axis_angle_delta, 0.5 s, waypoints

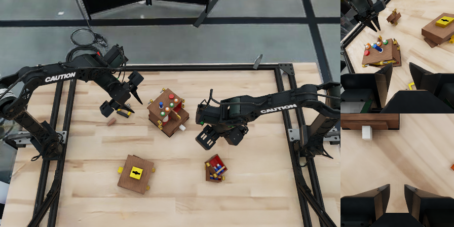R 67 -124 62, 17 20 -96, 73 -68 -1, 22. L 138 150 121, -32 -61 -72, -65 70 -31, 38. Camera -309 19 1022, 42 1 -91, -1 -100 -1

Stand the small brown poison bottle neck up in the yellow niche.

right position: 0.0 0.0 0.0; rotation: -0.70 0.41 0.59 0.1; gripper: 2.2
left position: -0.9 4.3 -1.6; rotation: 0.19 -0.62 -0.76 33.5; gripper: 3.8
